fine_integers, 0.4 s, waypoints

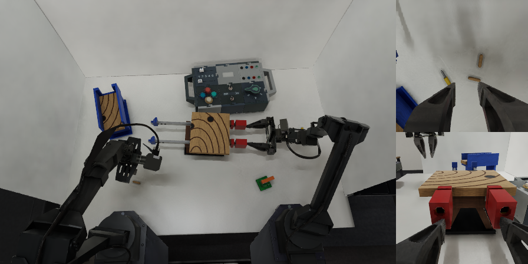R 351 -180 94, 8 100 -1, 100 -8 1, 66. L 230 254 146, 4 -1 -100, -97 25 -4, 25. Camera -20 32 1017, 39 -1 -92, -4 -100 -1
35148,-17982,9425,-12693,-11825,-12698,6576,22962,25404,14625,-19050,24667,-521,2529

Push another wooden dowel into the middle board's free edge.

35140,-17957,9424,-12703,-11824,-12701,6688,20874,27643,8963,-18946,25041,-100,2399
